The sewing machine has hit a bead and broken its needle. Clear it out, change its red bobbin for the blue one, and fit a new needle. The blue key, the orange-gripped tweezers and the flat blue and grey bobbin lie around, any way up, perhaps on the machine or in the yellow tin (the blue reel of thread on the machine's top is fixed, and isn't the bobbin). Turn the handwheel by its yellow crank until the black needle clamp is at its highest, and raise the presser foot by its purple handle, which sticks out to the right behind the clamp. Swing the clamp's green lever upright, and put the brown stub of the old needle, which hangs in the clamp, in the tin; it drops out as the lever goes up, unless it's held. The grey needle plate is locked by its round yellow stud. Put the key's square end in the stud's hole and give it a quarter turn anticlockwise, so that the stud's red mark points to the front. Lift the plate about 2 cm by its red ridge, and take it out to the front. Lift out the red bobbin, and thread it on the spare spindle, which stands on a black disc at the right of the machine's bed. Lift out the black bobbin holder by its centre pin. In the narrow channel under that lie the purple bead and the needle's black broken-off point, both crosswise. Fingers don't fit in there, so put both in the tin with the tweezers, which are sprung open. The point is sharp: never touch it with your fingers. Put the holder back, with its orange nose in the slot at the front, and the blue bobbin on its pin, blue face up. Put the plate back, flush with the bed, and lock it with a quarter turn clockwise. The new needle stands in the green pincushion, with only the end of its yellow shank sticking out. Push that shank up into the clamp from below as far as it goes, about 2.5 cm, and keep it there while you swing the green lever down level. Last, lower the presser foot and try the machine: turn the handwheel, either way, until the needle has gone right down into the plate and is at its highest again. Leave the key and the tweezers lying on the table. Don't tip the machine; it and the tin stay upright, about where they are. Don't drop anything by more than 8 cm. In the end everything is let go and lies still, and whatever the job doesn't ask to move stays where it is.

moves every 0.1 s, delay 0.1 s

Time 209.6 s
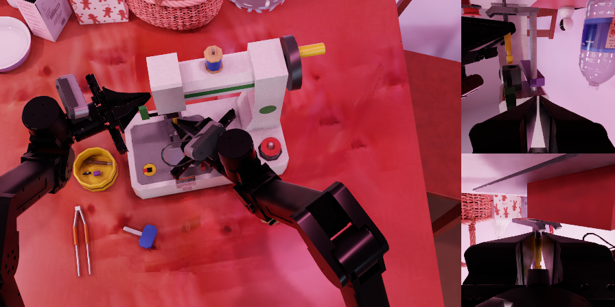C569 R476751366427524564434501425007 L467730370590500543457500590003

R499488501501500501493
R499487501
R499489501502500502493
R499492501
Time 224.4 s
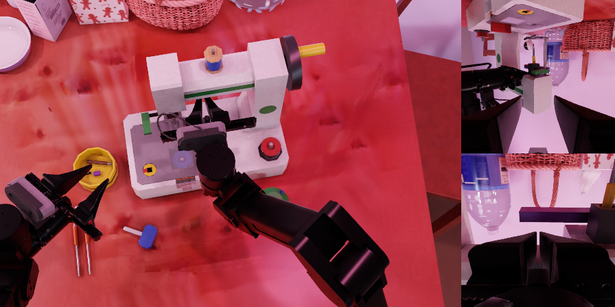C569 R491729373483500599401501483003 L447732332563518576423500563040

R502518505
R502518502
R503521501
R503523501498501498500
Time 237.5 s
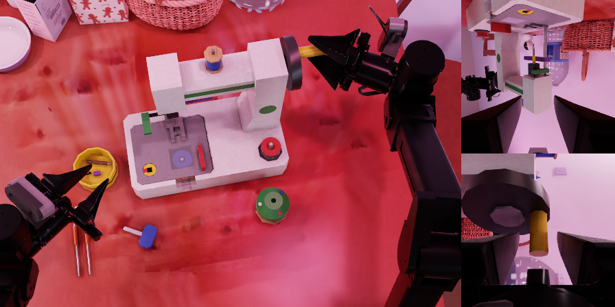C569 R537707381410500543500400501044 L447732332563518576423500563040

R498499495
R498499495
R507499491
R517499487
R523499485
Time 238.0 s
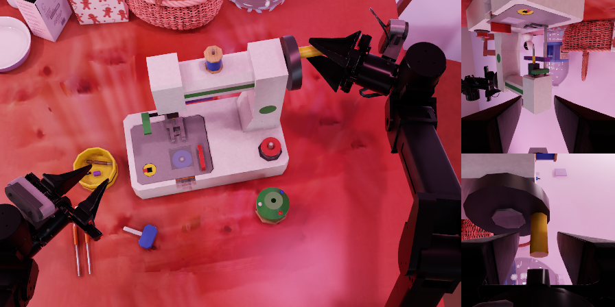C569 R539707379410500543500400501044 L447732332563518576423500563040

R524499484
R522498481
R522497478
R519497480
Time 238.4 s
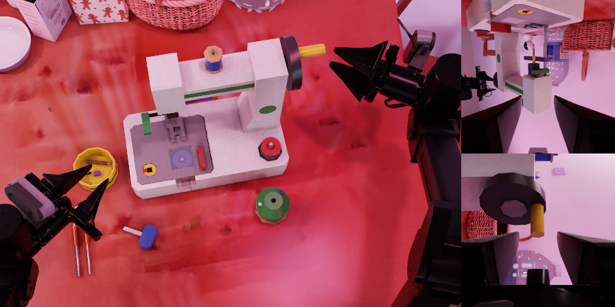C569 R549706374410500543501400501044 L447732332563518576423500563040

R515498483
R507499489
R502500494
R499500497
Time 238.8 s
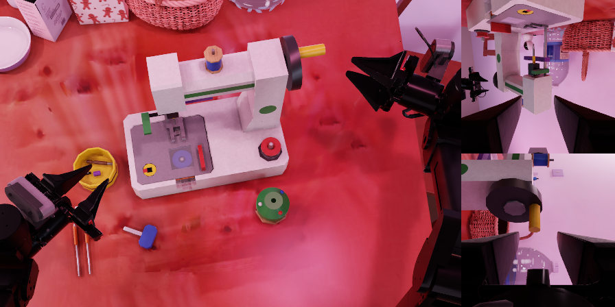C569 R554705370410500543501400500044 L447732332563518576423500563040

R499501498
R499501498
R499500498
R499501498
R499501498
R499500498
R499500498
R499501498
R499501498
R499500498
R499501498
R499501498
R499501498
R499500498
R499501498
R499500498
R499500498
hold
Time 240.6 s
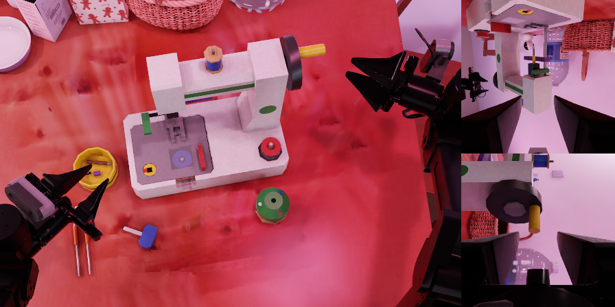C569 R554705369410499543501400500044 L447732332563518576423500563040

hold
hold
hold
hold
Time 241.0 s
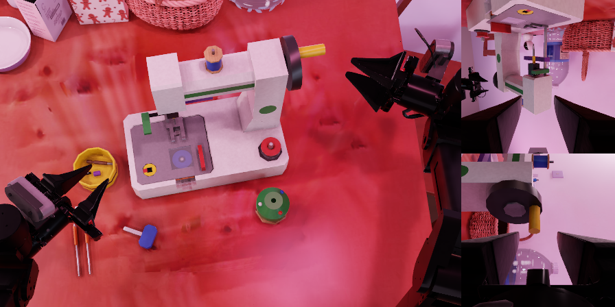C569 R554705369409499542501400500044 L447732332563518576423500563040

done
